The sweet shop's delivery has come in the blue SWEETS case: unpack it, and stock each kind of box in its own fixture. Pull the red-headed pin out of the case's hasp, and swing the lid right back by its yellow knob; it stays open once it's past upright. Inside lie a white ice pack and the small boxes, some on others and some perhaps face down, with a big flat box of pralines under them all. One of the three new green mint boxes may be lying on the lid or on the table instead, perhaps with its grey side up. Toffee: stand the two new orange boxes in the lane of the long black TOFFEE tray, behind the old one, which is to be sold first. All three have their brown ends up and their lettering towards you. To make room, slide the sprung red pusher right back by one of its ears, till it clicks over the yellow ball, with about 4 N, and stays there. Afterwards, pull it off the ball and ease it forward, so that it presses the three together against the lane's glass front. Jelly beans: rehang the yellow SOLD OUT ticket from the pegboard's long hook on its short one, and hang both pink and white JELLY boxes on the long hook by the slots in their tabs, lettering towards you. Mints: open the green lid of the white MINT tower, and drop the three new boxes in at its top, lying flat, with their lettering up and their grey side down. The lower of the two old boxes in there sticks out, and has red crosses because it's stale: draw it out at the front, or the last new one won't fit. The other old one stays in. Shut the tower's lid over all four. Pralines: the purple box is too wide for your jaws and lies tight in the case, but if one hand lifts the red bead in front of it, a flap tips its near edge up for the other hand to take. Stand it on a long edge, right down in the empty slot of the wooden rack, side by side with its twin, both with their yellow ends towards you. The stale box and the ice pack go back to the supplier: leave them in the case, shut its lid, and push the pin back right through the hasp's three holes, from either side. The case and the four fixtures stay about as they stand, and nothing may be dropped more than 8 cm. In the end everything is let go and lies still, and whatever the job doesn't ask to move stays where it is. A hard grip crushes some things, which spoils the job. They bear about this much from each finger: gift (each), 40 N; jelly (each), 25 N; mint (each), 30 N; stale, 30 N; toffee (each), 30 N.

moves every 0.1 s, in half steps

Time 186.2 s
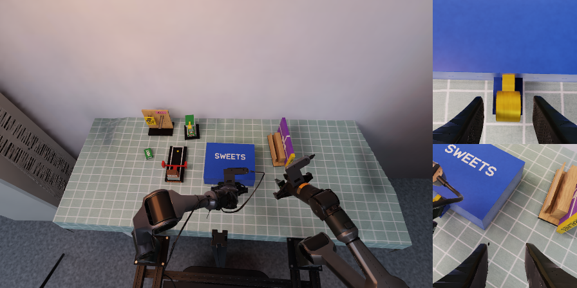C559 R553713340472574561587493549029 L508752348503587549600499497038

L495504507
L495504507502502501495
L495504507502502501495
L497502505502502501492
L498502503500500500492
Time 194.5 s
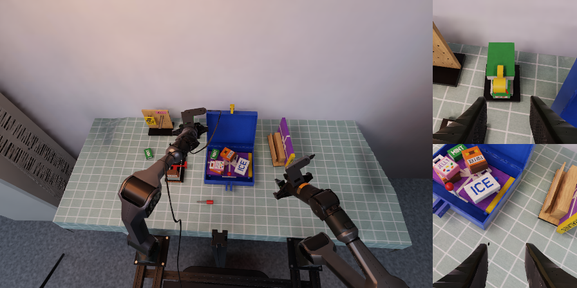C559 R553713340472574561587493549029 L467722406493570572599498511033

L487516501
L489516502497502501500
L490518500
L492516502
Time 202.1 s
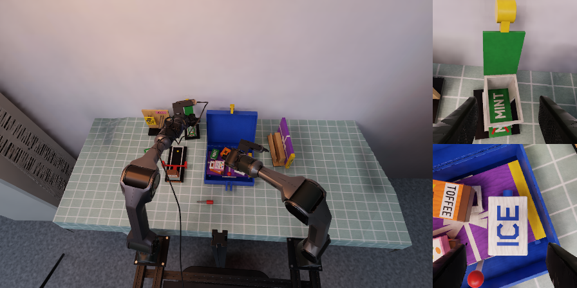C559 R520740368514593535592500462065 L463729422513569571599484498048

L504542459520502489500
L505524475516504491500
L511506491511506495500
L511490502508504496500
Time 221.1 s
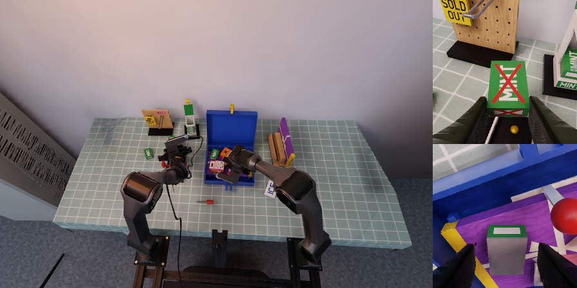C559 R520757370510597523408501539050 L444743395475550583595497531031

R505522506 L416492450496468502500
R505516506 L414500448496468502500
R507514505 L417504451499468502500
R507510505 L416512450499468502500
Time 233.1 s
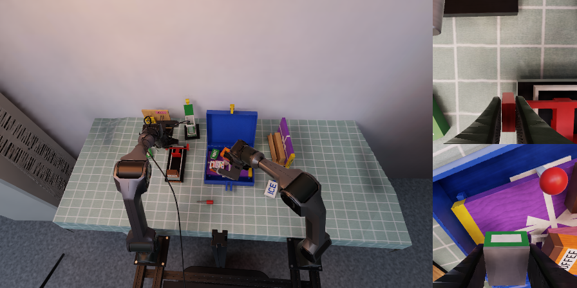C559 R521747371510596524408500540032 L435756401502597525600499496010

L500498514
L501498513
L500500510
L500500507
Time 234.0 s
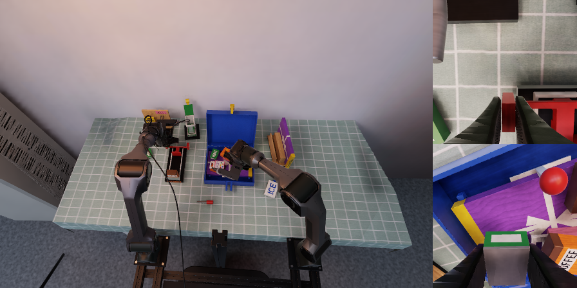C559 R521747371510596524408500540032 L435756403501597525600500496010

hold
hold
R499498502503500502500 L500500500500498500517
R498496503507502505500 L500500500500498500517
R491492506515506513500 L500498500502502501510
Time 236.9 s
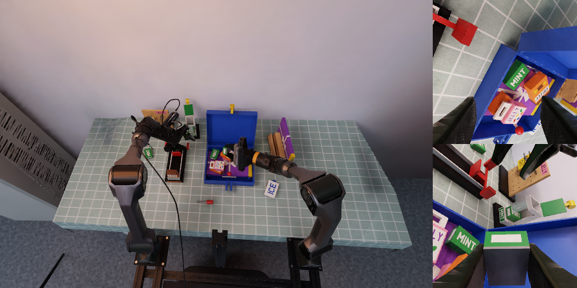C559 R504729381420535548504422562032 L467734391563577512565440546051

R482476509481486542500 L565466472481480453500
R485480507485488533500 L564466474481478453500
R489484505490490525500 L563466475483478454500
R494490505494494515500 L563466475483480457500
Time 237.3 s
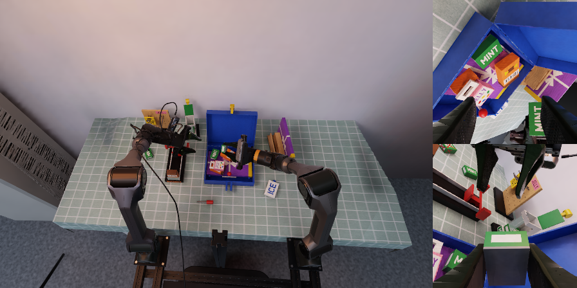C559 R502727381413526542512428569032 L474732388576564514546433559051

R497492505498496511500 L558468479487482462500
R497494505498498506500 L547472484491486467500
R498496503 L539474486493488471500
R499496504 L532478488496492478500
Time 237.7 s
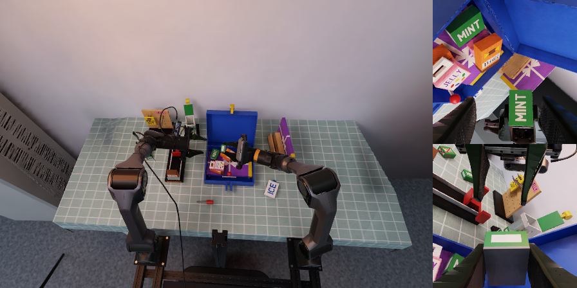C559 R502727381412524541513429570032 L482728385585550518526432568051

R499498504 L530480489496494481500
L527480489499494484500
L524482490499496484500
L521482490499496484500
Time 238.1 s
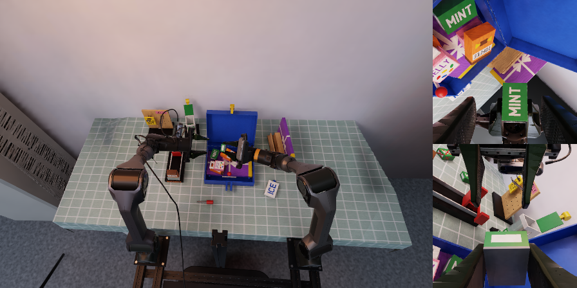C559 R502726382411523540514430570032 L485727385587545520518432571051

L521482490499496484500
L518484491501498488500
L514486490501500491500
L510488492503502495500
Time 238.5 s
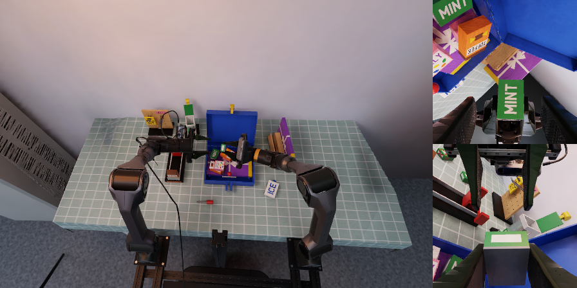C559 R502726382411523540514430570032 L487727384588541522514433573051

L507488493
L507488493
L507488493
L506490495
L503494495
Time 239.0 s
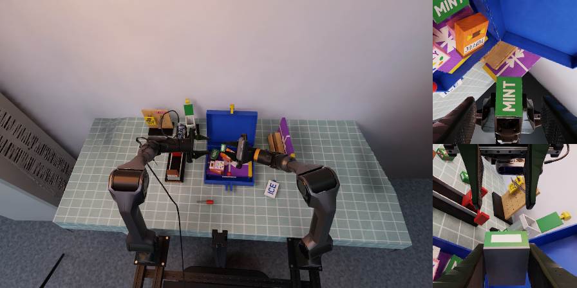C559 R502726382411523540514430570032 L487726384589540522513431572051

L503496495
L502498497
L502498497
hold
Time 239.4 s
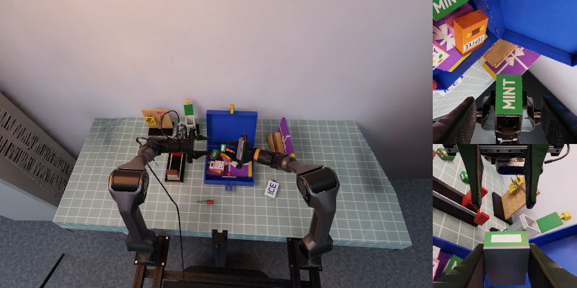C559 R502726382411523540514430570032 L488725384589540522513431571051

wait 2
L506502502
L515506503
L533512508
L546520514501498498500
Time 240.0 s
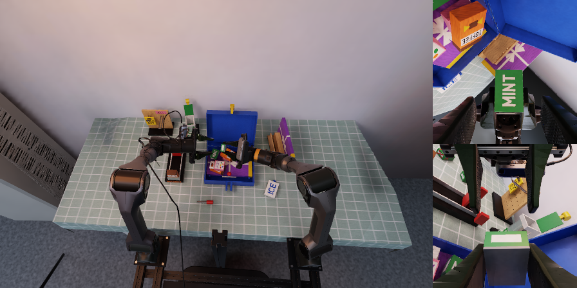C559 R502726382411523540514430570032 L491725383590539520514431571051

L553528522
L555530526
L545526526
L536522525
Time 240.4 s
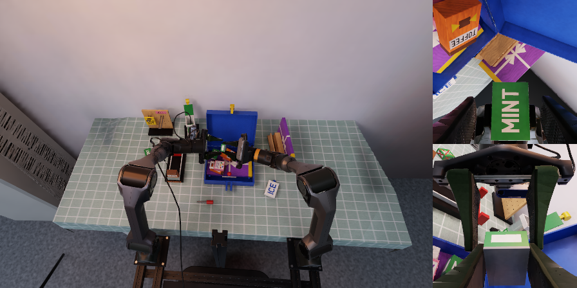C559 R502726382411523540514430570032 L500728384590538520513431571051

L522518520
L512514518
L504512515
L501510513
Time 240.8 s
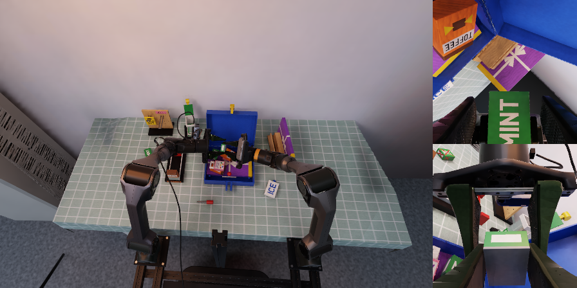C559 R502726382411523540514430570032 L503730385590538521513431571051

L499510512
L498508511
L498508511501498503495
L498508511501498503495
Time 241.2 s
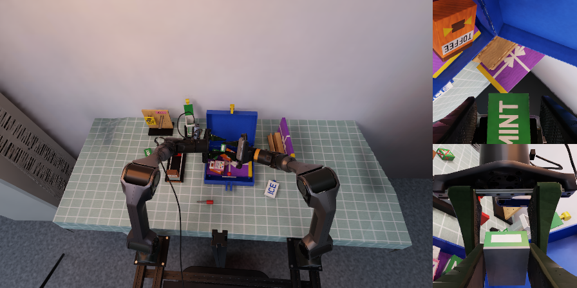C559 R502726382411523540514430570032 L503730386590538521512431571049

L496508509501498503492
L498506506501498503492
L498502503500498500492
L499502502500500500492
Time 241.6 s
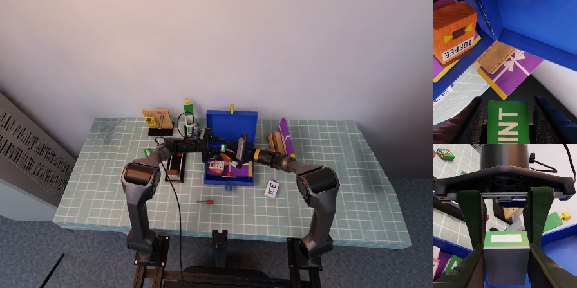C559 R502726382411523540514430570032 L503731387590539522512431571039

L500500500500500500492
L500500500500500500492
L500498500500500500492
L500498500500500500493
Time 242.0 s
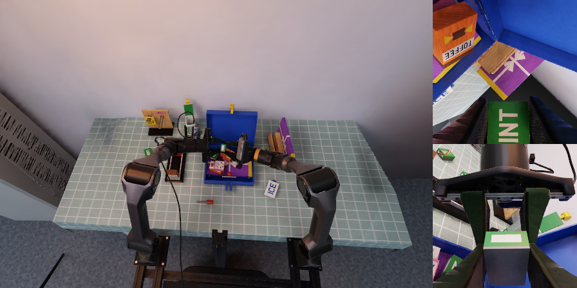C559 R502726382411523540514430570032 L503731387589539522512431571031

L500498500500500500495
L500498500500500500495
L500498500500500500506
hold
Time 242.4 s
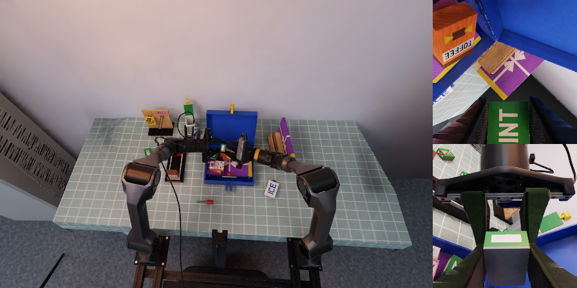C559 R502726382411523540514430570032 L503731387589539522512431571031

R500500500500500500515
R498500499500500500515
R500500500500500500509
hold
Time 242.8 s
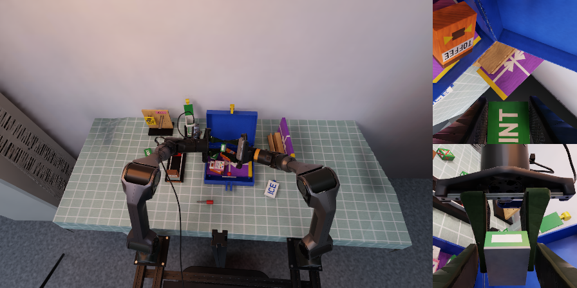C559 R502726382411523540514430570045 L503731387590539522512431571031

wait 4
R508498496
R516496491
R529492486
R536490479
R535490478
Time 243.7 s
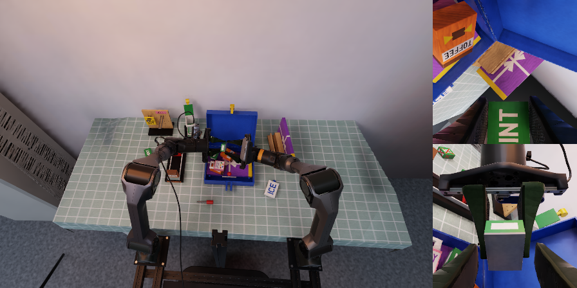C559 R506726381412523541514430570045 L503731387590539522512431571031

R529490479
R524492480
R520492482
R519494484
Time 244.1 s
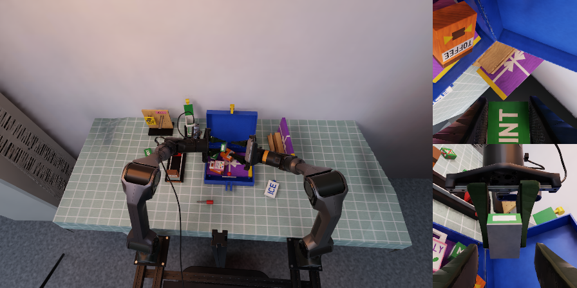C559 R509725379412523541514429569045 L503731387590539522512431571031

R517494485
R519494484
R516494484
R509496487
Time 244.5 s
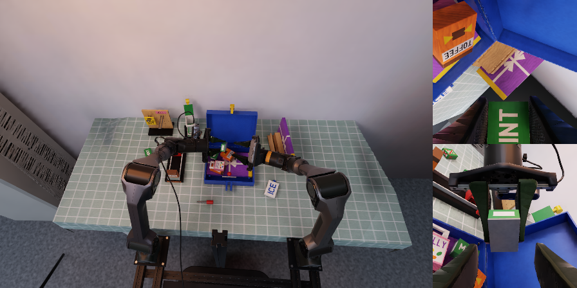C559 R512724378412523541514429569045 L503731387590539522512431571031

R505498489
R501498491
R501498491
R501498491
R501498491
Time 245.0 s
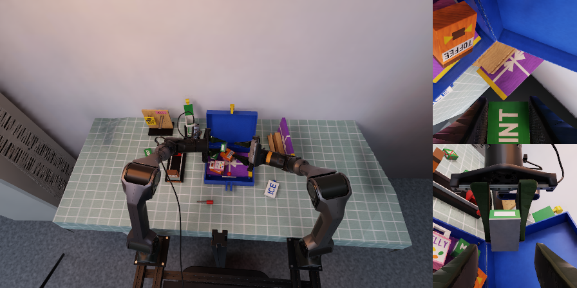C559 R512724378412523541514429570045 L503731387589539522512431571031

R502498494
hold
hold
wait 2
R499502502501504498507 L492502504502500504500
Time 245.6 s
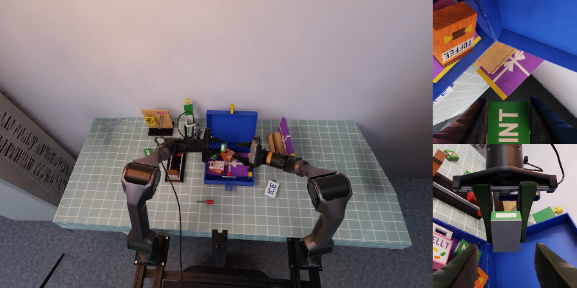C559 R513724377411523540514430570045 L503731387589539522512431571031

R499504502501508496507 L485502507504502508500
R498508506498518489500 L470502518509504518500
R499514512497526483500 L457500527512504525500
R499522516494534477500 L442500535518504534500
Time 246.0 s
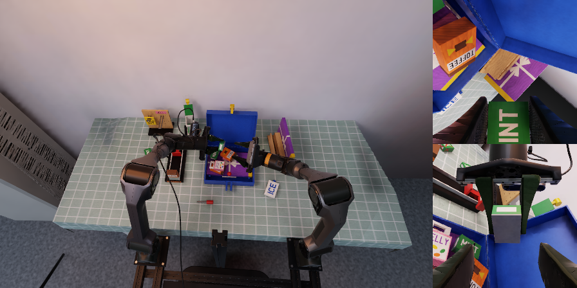C559 R513724377415526546516430570052 L500731389587545521520429568031

R501526520493540475500 L433502537519506540500
R502528521486542474500 L431502537521506544500
R505530521484542474500 L429502536521506544500
R505530521478540475500 L431500537521506544500
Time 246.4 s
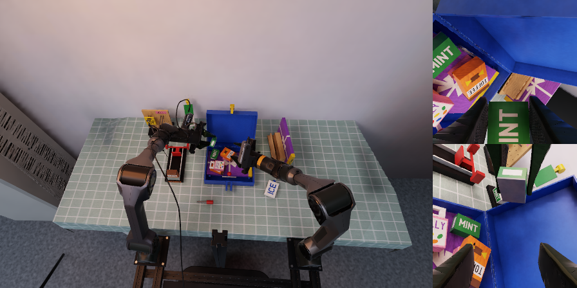C559 R512729379433542561522432570052 L490731395575562523541429556031

R505526521475538476500 L432500538521506544500
R502520521472536481500 L434498540521506544500
R500518517468534483500 L437498539521506544500
R499520516464532490500 L440496541521506544500
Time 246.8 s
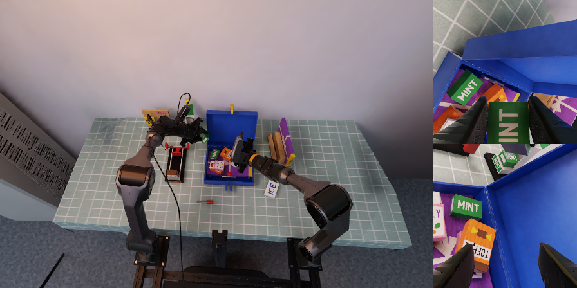C559 R513732382451557565530441575052 L481730400560575527561435545031

R498524513460530492500 L442496542523506545500
R499528512456526497500 L445498545524506543500
R499532509452524499500 L448502547522506542500
R495530507452520503500 L457504548522506542500
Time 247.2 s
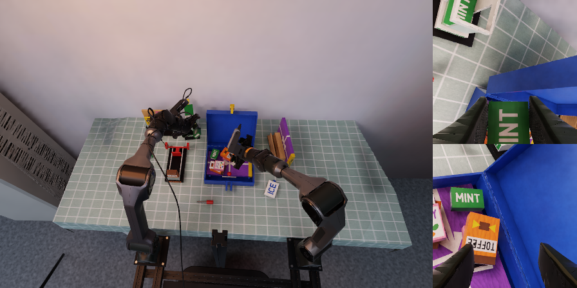C559 R513734385461572558542457580052 L472728407543583535577446534031

R495530504451518505500 L462506549521506544500
R497528505451516508500 L465506551521506544500
R495526504452514510500 L468506553523508545500
R494524501455510513500 L472506558523508545500
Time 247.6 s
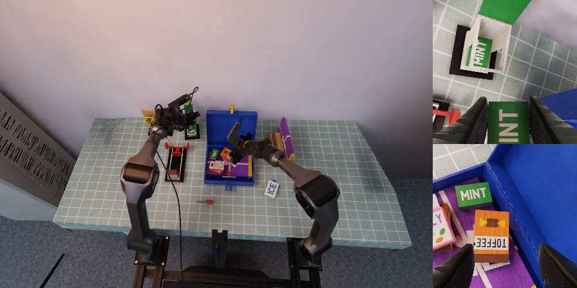C559 R513738386463582543552481583052 L466728414524587543590463524031

R493522500458508515500 L475506561524508543500
R494516498468504512500 L479508566524508543500
R494512498475500507500 L484506566524508543500
R495508497485498504500 L489506548516506530500
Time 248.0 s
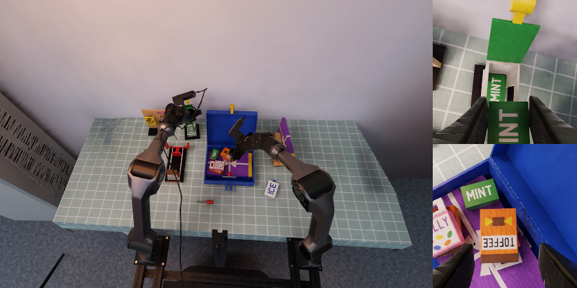C559 R512739386459586532557497582052 L463729422508585551597480517031

R495506497492496502500 L495508543515504525500
R495506497 L497512539512504521500
R494506498 L499514540512504521500
R494506498 L500510529510504514500
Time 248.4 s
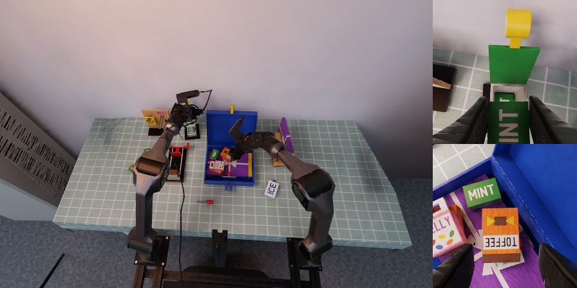C559 R512740386459586529556499583052 L462730428498582557599494513031

R496504499 L501512523508502510500
L502514518507502507500
L505516518508502506500
L505520518507502505500
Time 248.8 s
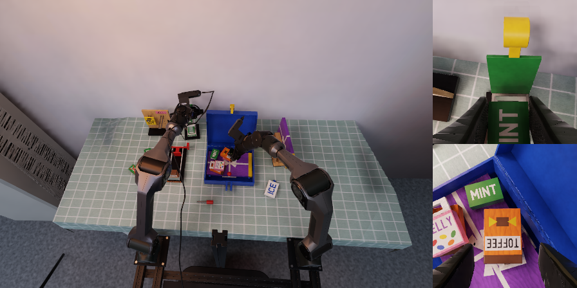C559 R512740386458587528555500583052 L462731430495581559599497512031

L504524512
L503528507
L504524505
L504518505
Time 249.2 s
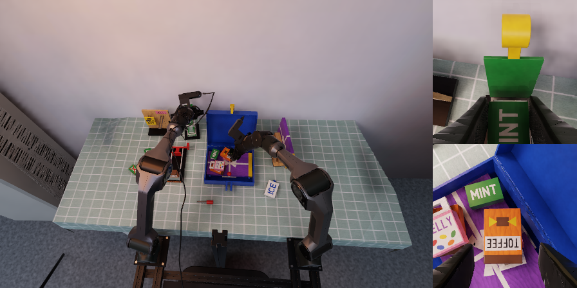C559 R512740386458587528555500583052 L462733432494580560599498512031

L502512504
L503510502
L503510502
L503510502
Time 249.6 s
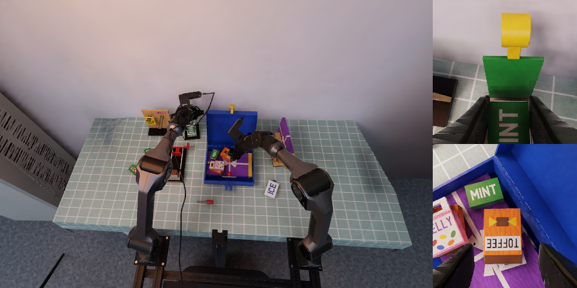C559 R512740386458587528555500583052 L462734432494579560599498512031

L503510502
L502508501
L500504500
hold
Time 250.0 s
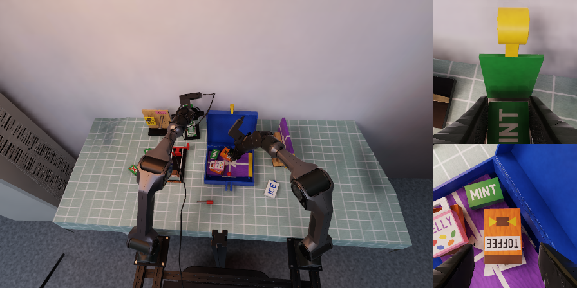C559 R512740386458587528555500583052 L462735432494579560599498512031

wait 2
R494506501502500504509 L500500500
R491514503504500505509 L501500498502502501500
R480530508508500510505 L501502498
R473544511510500514500 L501504498
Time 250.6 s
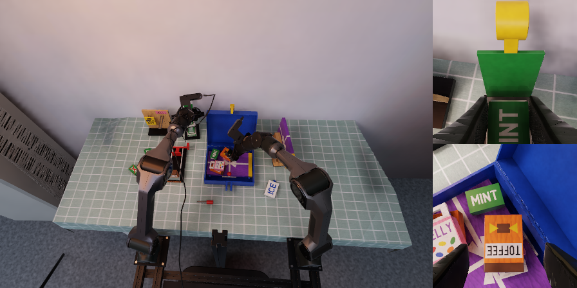C559 R510741387456585529555500584060 L462736432495579560599499511031

R469556513510500514500 L500504500
R468558515511500512500 L500506500
R475550512507500507500 L500504500
R481542506505500503500 L500504500
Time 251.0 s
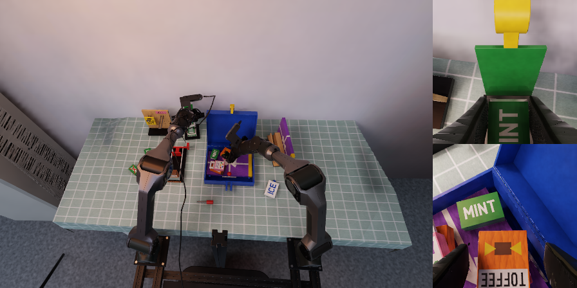C559 R506751390449579533555501583061 L462737432495579561599499511031

R487528501
R493520500
R497512498
R498508496
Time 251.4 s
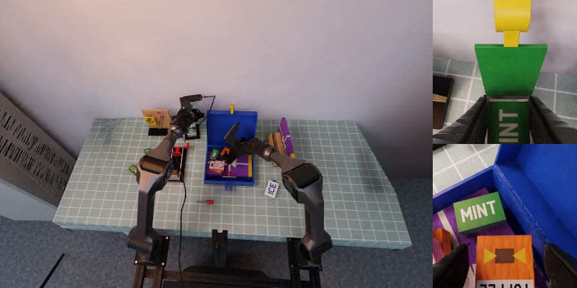C559 R504753390448579533555501583061 L462738432495579561599499511031

R498506496
R498504496
R498504496501500498495
R501504496501500498495
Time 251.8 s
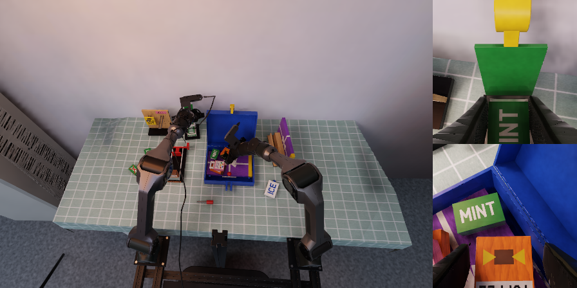C559 R504753390449579534555500583058 L462738432495579561599499511031

R501504496501500498492
R502502497500498500492
R500498500500500500492
R500498500500500500492
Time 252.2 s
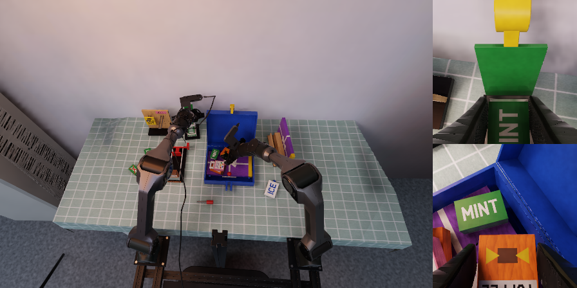C559 R504754390449579534555500584046 L462738432495579561599499511031

R498498499500500500492
R500498500500500500493
R500498500500500500495
R500498500500500500495
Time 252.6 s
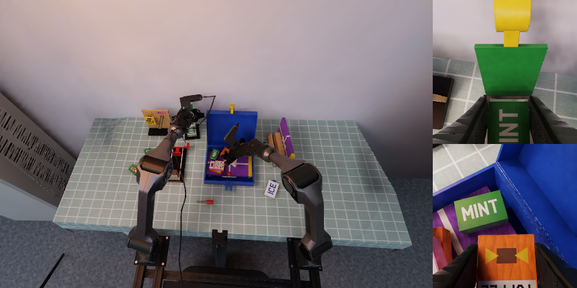C559 R504754390449579534555500584044 L462738432495579561599499511031

R500498500500500500495
R500500500500500500506
hold
R500492500
R500484500
R500468500
R498456499
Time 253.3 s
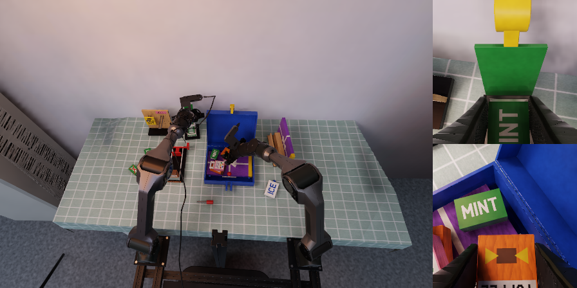C559 R505753389450580533555500583044 L462738432495579561599499511031

R496450502
R495452504
R495460504
R496464502
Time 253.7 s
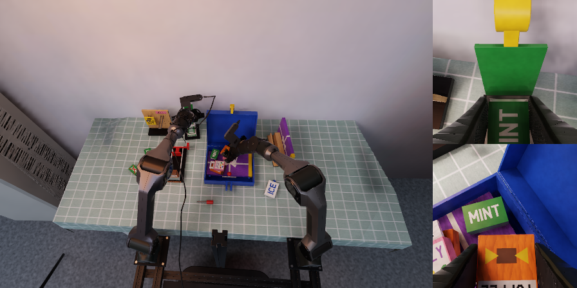C559 R505748389450580533555500583044 L462738432495579561599499511031

R496466502
R497466505
R497466505
R495468504
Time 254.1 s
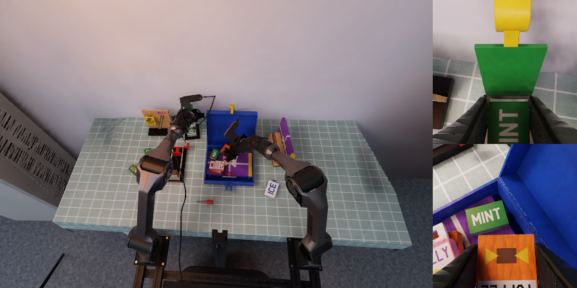C559 R504745389450580533555500583044 L462738432495579561599499511031

R497474505
R497480505
R497482505
R498484503
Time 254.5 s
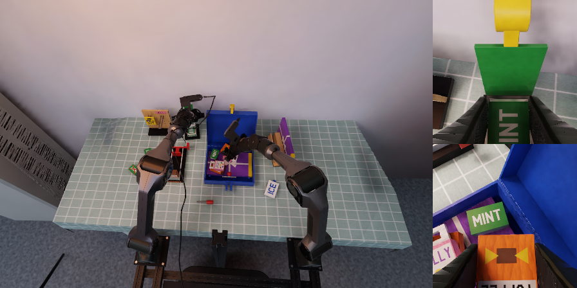C559 R504744389450580533555500583044 L462738432495579561599499511031

R497484505
R498486503
R498492503
R499496502
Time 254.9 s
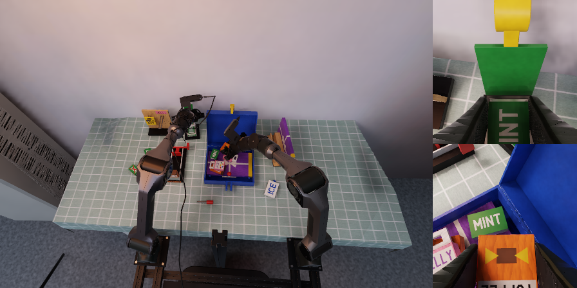C559 R504742390449579534555500584044 L462738432495579561599499511031

hold
hold
hold
R501500498502496497500 L500500500498500499514
R499500497502492494500 L499500502498500499513
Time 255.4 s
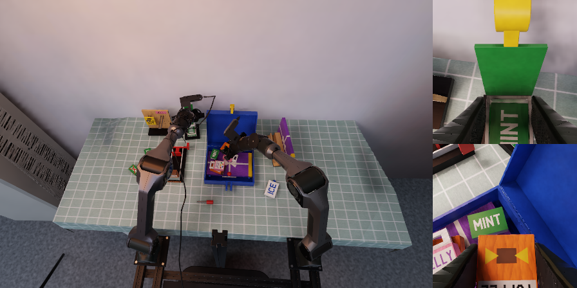C559 R504742390449579533555500584044 L462738432495579561599499511036

R497498493506484487500 L499500502500500500508
R497496491509478480500
R497498486514472473500 L499494497
R495498482514468469500 L499486494
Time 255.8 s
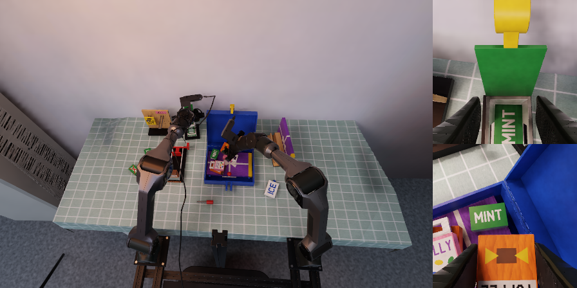C559 R504741389454583532543489590044 L463737432495579561599498511043

R495498482514466469500 L501464484
R495496482515464467500 L501444474
R496496485517464468500 L500444471
R496498485517464468500 L502454472
